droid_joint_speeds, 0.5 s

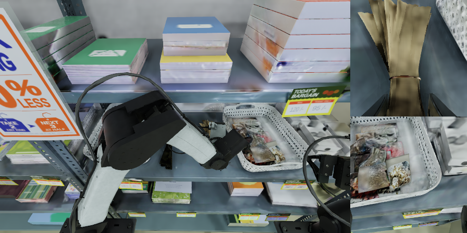R joints 17 5 35 -68 18 12, 134 -325 185, 81 -9 -58, -9 -100 2, 98. L joints -64 122 67 5 -41 -43, 311 -70 33, 80 -15 -58, -13 -99 7, 36. Camera -99 77 550, 75 2 -67, 2 -100 -2

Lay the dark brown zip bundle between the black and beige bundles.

[0.00, 0.00, 0.00, 0.00, 0.00, 0.00, 0.00, 0.01, -0.03, -0.02, 0.01, 0.02, 0.02, 0.30]
